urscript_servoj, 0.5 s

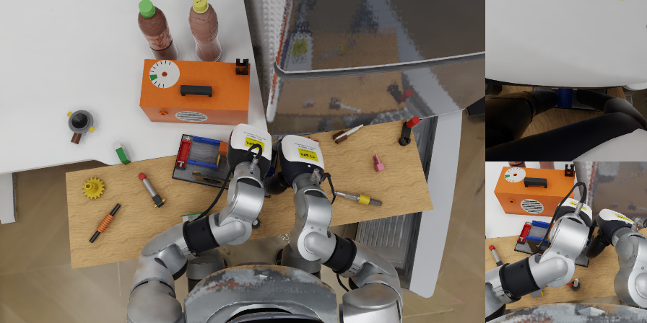R joints -9 -24 52 -31 -71 75 50, 276 -47 48, 0 51 -86, 98 -18 -10, 23, tips -19 103 186, -19 139 195, -18 100 111, -38 101 107, -57 106 101. L joints -26 10 -60 -11 93 45 -75, 282 -8 50, -13 -5 -99, 97 -19 -12, 29, tips 10 100 190, 12 145 196, 12 102 112, 31 108 109, 49 113 101. Camera 117 22 891, 21 -1 -98, -5 -100 0
servoj([-0.1602, -0.4222, 0.9016, -0.5459, -1.2428, 1.3083, 0.8794]) # right
rq_move(199) # right
set_thumb([-0.019, 0.103, 0.186]) # right
set_index([-0.019, 0.139, 0.195]) # right
set_middle([-0.018, 0.100, 0.111]) # right
set_ring([-0.038, 0.101, 0.107]) # right
set_little([-0.057, 0.106, 0.101]) # right
servoj([-0.4616, 0.1750, -1.0390, -0.1941, 1.6302, 0.7834, -1.3097]) # left
rq_move(184) # left
set_thumb([0.010, 0.100, 0.190]) # left
set_index([0.012, 0.145, 0.196]) # left
set_middle([0.012, 0.102, 0.112]) # left
set_ring([0.031, 0.108, 0.109]) # left
set_little([0.049, 0.113, 0.101]) # left

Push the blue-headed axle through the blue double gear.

servoj([-0.1576, -0.4222, 0.9016, -0.5459, -1.2440, 1.3057, 0.8794]) # right
rq_move(179) # right
set_thumb([-0.019, 0.104, 0.186]) # right
servoj([-0.4595, 0.1760, -1.0406, -0.1955, 1.6309, 0.7845, -1.3093]) # left
rq_move(156) # left
set_thumb([0.010, 0.098, 0.191]) # left
set_index([0.012, 0.146, 0.196]) # left
